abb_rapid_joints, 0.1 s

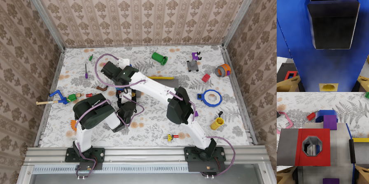R joints 56 132 129 -60 37 49, 382 91 170, 69 -3 -72, -4 -100 1, 56. L joints -50 113 28 65 -48 -15, 333 91 47, 97 -2 -25, -2 -100 0, 48. Camera -158 1 948, 49 3 -87, 0 -100 -3
T_ROB_R: MoveAbsJ [56.4,132.3,129.3,-59.8,36.6,49.0], vmax, fine, tool0;
T_ROB_R: g_MoveTo 55.9;
T_ROB_L: MoveAbsJ [-50.1,113.4,27.9,65.2,-48.5,-15.1], vmax, fine, tool0;
T_ROB_L: g_MoveTo 47.9;

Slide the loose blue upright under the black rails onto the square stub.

T_ROB_R: MoveAbsJ [56.5,132.7,129.9,-60.0,36.6,48.9], vmax, fine, tool0;
T_ROB_R: g_MoveTo 15.4;
T_ROB_L: g_MoveTo 2.8;
